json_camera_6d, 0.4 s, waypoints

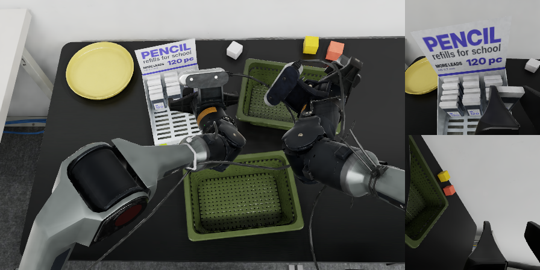R 236 -111 661, 40 -62 68, 34 -59 -73, 45. L -12 -114 815, -21 -61 76, 98 -11 18, 31. Camera 847, -4 -42 -91
{"right": {"position": [0.236, -0.111, 0.661], "rotation": [-0.853, -0.521, 0.024, 0.339, -0.589, -0.734], "gripper": 0.045}, "left": {"position": [-0.012, -0.114, 0.815], "rotation": [0.025, -0.781, -0.624, 0.976, -0.115, 0.183], "gripper": 0.031}}

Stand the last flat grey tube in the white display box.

{"right": {"position": [0.236, -0.111, 0.661], "rotation": [-0.854, -0.520, 0.025, 0.338, -0.590, -0.733], "gripper": 0.046}, "left": {"position": [-0.014, -0.114, 0.824], "rotation": [0.021, -0.785, -0.620, 0.977, -0.115, 0.178], "gripper": 0.020}}
